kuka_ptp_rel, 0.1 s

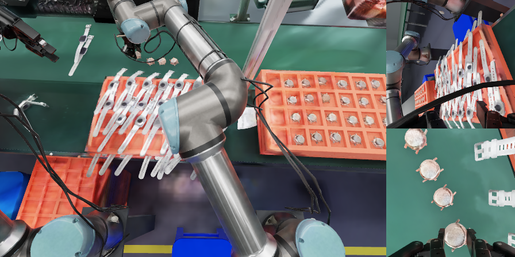R joints 119 -24 27 -102 -89 -35, 731 264 59, 11 8 -99, -90 43 -7, 35. L joints 109 -52 57 -45 -128 63, 535 456 258, -37 -78 -50, 22 45 -87, 53. Camera 72 -6 755, 39 1 -92, 2 -100 0

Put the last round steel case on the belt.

R: GRIP(0.0)
L: GRIP(52.3)
